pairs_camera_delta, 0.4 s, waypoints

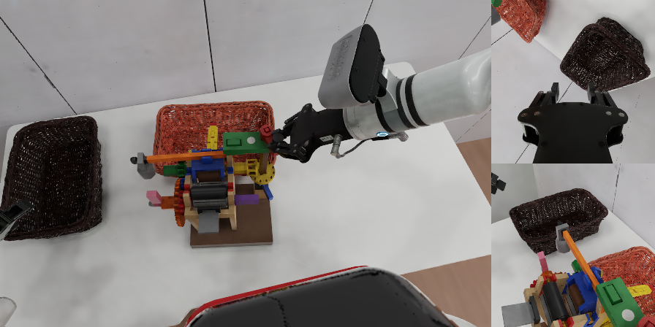R 53 -36 528, -64 15 75, 30 -86 42, 17. L -373 88 543, 2 -33 95, -70 67 25, 42. Camera 792, 0 -45 -89

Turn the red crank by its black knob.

R: position x=+15 y=-43 z=+22 rotation rx=-0.6 ry=+0.6 rz=+0.2 grip=-6 | L: position x=+0 y=+0 z=+0 rotation rx=+0.1 ry=-0.1 rz=+0.0 grip=+1
